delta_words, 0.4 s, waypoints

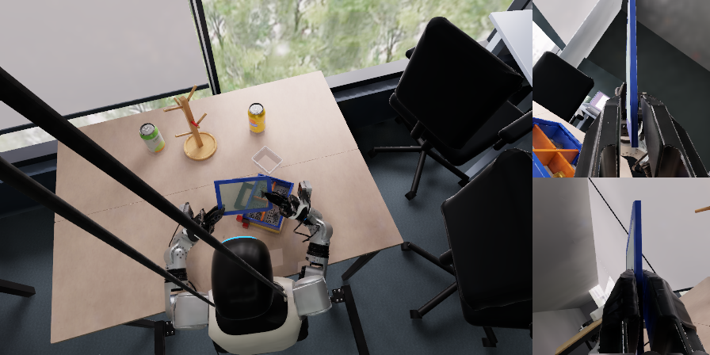R -13 837 380, -79 -55 26, -11 55 83, 4. L -146 864 347, 74 -51 44, 12 -55 -83, 14. Camera 1041, -2 89 46, 100 2 0

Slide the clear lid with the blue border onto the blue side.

R right 0 open 19 L right 0 tipaway 0 close 14
